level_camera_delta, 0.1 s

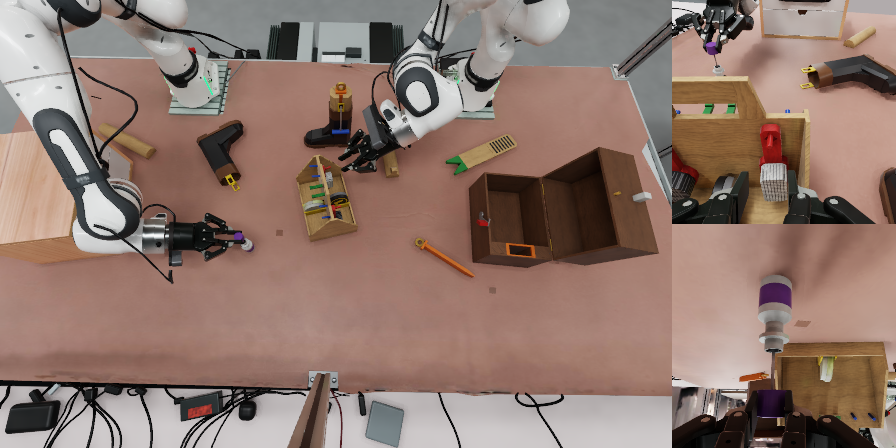R -284 812 238, 87 48 13, -14 0 99, 25. L 25 784 462, -79 58 -18, -22 0 97, 36. Camera 936, 0 95 32, 100 0 0

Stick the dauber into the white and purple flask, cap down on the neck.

R499502500500500500475 L500500500500500500499
